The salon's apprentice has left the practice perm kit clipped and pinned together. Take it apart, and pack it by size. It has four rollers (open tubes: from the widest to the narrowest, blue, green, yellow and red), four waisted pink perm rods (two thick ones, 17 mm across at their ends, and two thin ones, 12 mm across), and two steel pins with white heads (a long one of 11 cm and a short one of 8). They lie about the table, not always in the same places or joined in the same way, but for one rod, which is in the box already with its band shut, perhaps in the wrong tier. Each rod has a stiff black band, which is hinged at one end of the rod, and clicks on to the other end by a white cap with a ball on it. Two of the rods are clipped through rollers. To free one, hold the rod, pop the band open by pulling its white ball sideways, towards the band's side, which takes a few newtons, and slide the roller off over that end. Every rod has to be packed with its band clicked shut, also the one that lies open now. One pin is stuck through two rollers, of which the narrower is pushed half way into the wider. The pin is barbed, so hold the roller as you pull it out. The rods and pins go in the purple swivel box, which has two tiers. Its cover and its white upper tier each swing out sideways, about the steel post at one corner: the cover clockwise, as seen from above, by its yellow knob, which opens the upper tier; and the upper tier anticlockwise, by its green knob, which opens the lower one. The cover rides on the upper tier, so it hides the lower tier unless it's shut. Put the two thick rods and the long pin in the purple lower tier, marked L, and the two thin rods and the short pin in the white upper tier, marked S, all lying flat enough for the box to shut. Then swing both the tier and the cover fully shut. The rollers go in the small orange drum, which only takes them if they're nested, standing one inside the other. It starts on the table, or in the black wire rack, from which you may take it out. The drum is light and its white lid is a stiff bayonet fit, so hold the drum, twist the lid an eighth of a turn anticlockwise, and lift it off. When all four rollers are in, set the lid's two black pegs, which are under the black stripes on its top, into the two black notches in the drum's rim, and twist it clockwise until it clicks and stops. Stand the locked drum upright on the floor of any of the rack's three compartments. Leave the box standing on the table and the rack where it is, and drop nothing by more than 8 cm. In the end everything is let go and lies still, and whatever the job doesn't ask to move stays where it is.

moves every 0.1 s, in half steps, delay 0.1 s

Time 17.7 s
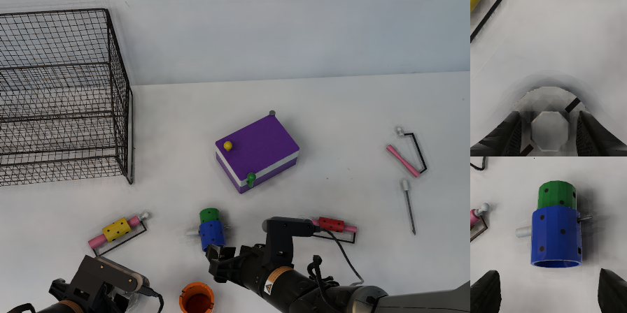C561 R495682305447567552583554515060 L451691291524586545589499454032

L496478494
L495454488
L493444484496498500500
L493442486496496500500
L496460492492488496500
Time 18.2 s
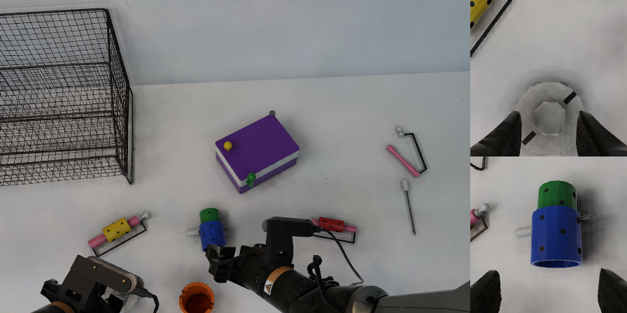C561 R495682305447567552583554515060 L450684289524586545589498455032

L500476498488482491500
L506486504487476487500
L510488509487472483500
L512492509483468483500
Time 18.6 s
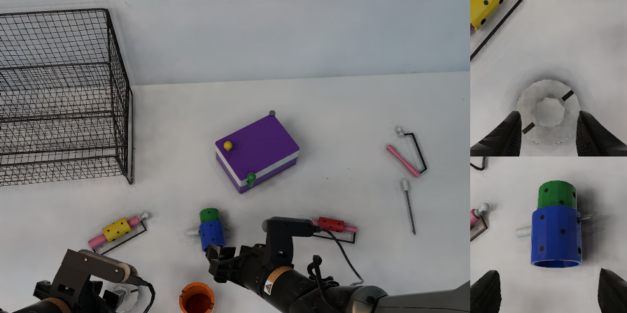C561 R495682305447567552583554515060 L450681290524587543593491466032

L512494509481464481500
L513496511477460481500
L515496511475458479500
L519496513473454477500
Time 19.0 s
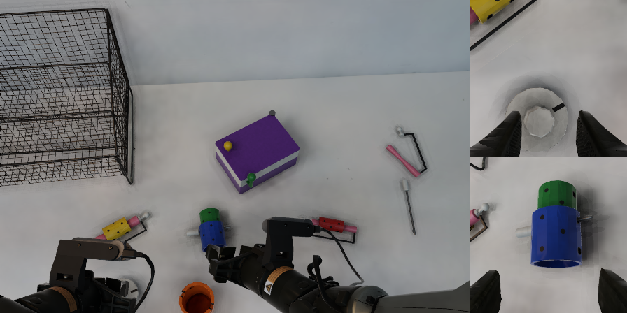C561 R495682305447567552583554515060 L452681292524589539597479488032

L521496513471450474500
L525496517468444470490
L529496522464438468490
L535498526458432464495
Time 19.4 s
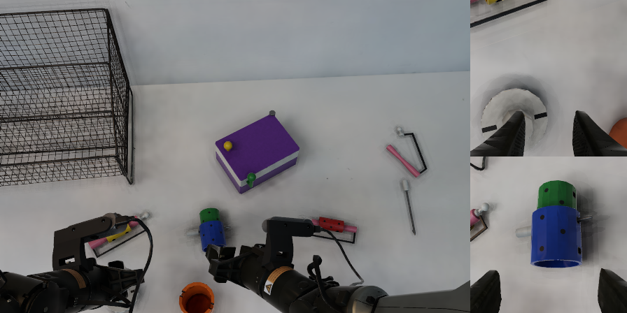C561 R495682305447567552583554515060 L455681295526591531592467522023

L539498528454426461500
L542500532452422459500
L544500534450422459500
L546502539448422457500
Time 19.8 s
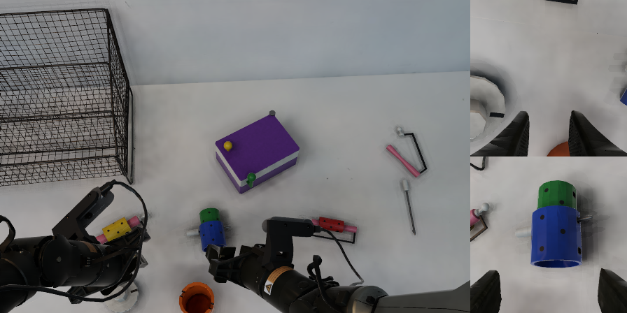C561 R495682305447567552583554515060 L460682300533592522564462566023

L548502543448422457500
L548504547448424457500
L547504551448426457500
L543504550452432461500
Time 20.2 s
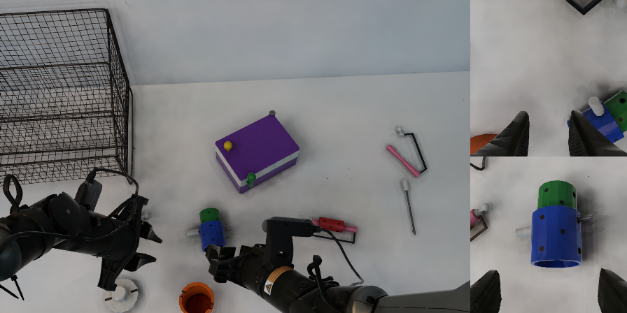C561 R495682305447567552583554515060 L466684309544589514520475595023

L539502548454440463500
L532500536464454470500
L527498527473466477500
L519494513485482485500
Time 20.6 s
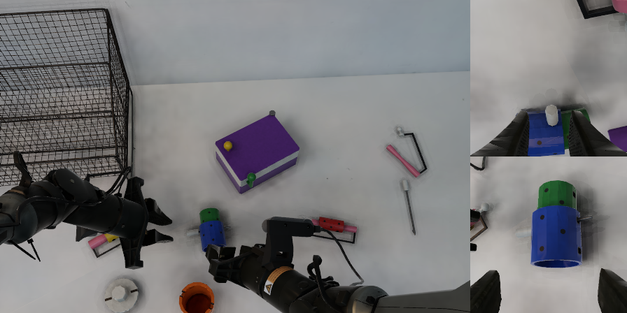C561 R495682305447567552583554515060 L470687316552584511487495599023

L516492505491494489500
L512490501496500492500
L512490499496502494500
L512490499498502494500
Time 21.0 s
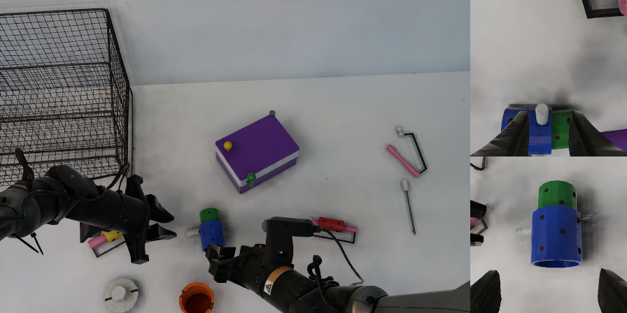C561 R495682305447567552583554515060 L471687317554584511483498599023

L510490499498502494500
L508492496
L506494498
L504496500
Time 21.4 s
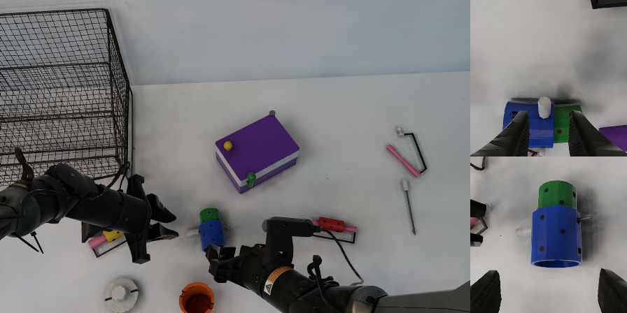C561 R495682305447567552583554515060 L472686317556583510483500599023

hold
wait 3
R494510508
R487522515500502498500
R483532523
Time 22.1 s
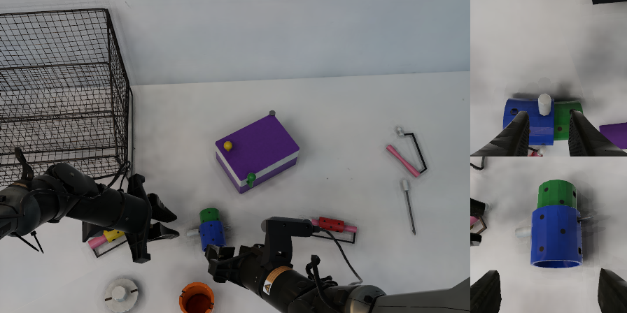C561 R494683306447567552583554515060 L472686317556582510483500599023

R481536525
R481534525
R483532525500502502500
R491518520
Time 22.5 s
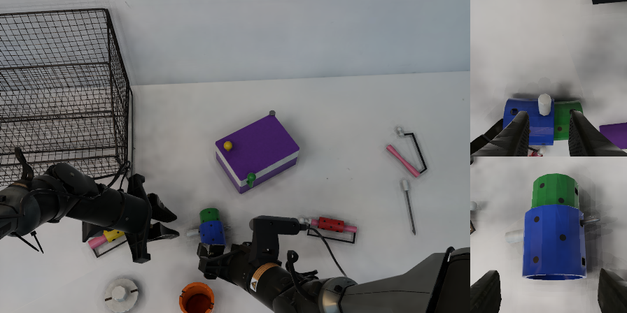C561 R490689309448567552583553515060 L472686317556582510483500599023

R497508512
R502500506500502500492
R504500506500502500492
R504500504500502500485
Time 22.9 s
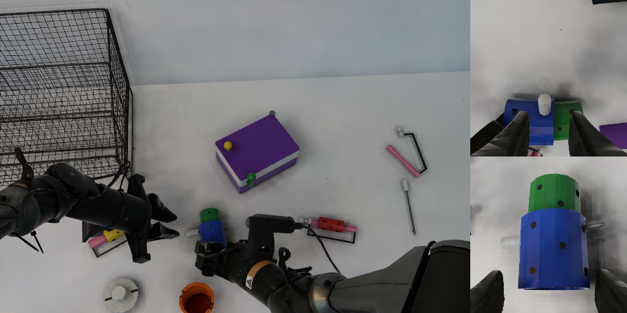C561 R489690310447567552583554514053 L472686317556582510483500599023

R504500504500502500485
R504500504500500500485
R504500504500500500485
R502500502500500500492
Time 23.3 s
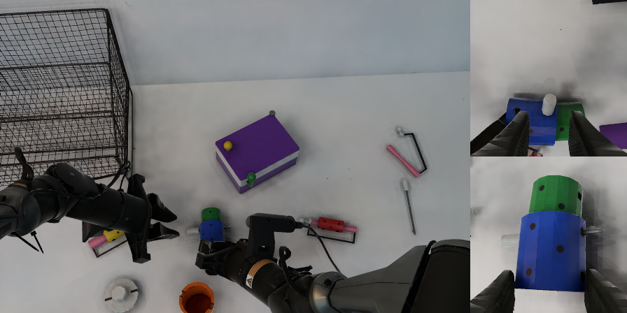C561 R490690311448567553583554514043 L472686317556582510483500599023

R500500498500500500492
R500500498500500500492
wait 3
L508510502500504500500
L516520503500508500500
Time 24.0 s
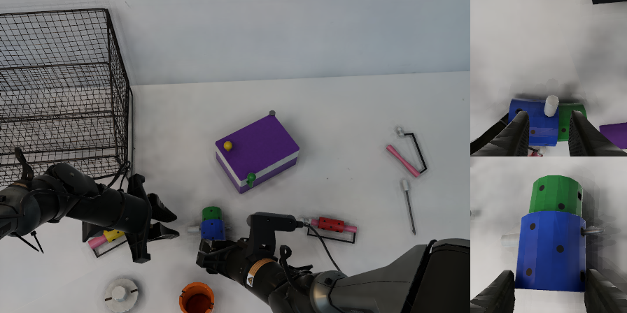C561 R490690311448567553583554514043 L472686317556582510483500599023

L522532505500512502500
L528538505500514502500
L528538507500512502500
L526536507502512502500
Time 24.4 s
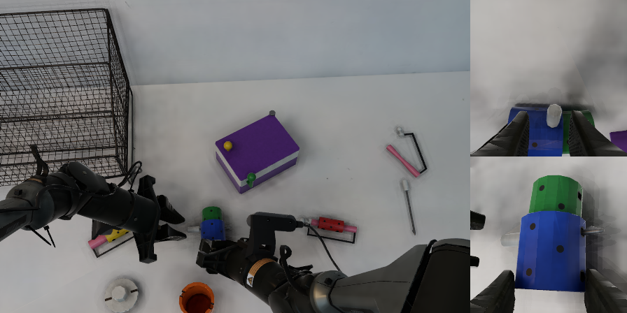C561 R490690311448567553583554514043 L476690317557582505490501599023

L516526507502506502500
L508516506
L502508506
L500508506
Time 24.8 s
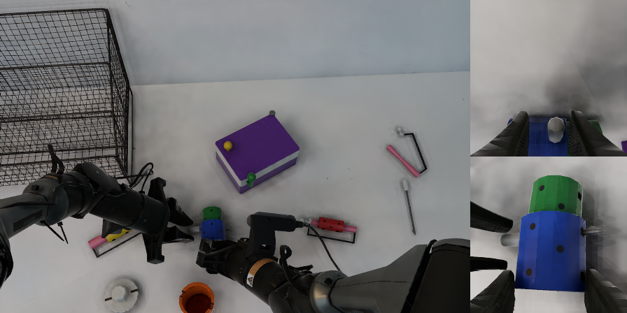C561 R490690311448567553583554513043 L478693317557582503494501600023

L500506506502500502495
L500508504502500502495
L500506504502500500495
L500504502500500500495
